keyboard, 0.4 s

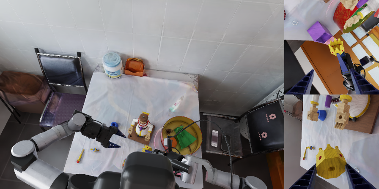R 68 1081 223, -63 62 47, 70 72 -1, 49. L -92 1030 266, 83 54 -17, 50 -55 67, 64. Camera 1264, 2 87 49, 100 -2 0

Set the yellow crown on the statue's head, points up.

R> a42 r10 w10 i8 q1 j7 x7 L> d1 r1 w1 x1
